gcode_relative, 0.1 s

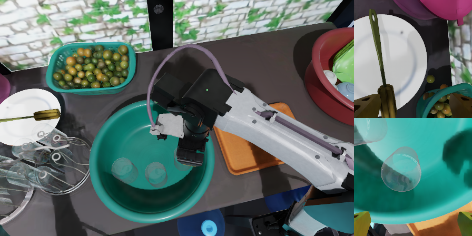R 267 -68 183, 3 3 -100, 93 -38 1, 84. L 510 469 213, 51 24 -82, 86 -14 50, 65. Camera 103 9 700, 42 -9 -90, -21 -98 0

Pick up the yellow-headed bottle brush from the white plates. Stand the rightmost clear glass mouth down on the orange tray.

T1 G91 G1 X0.0 Y0.0 Z0.0 A0.0 B0.0 C0.0 S84.5
T2 G91 G1 X1.8 Y2.1 Z-1.2 A-0.2 B0.2 C0.6 S70.3
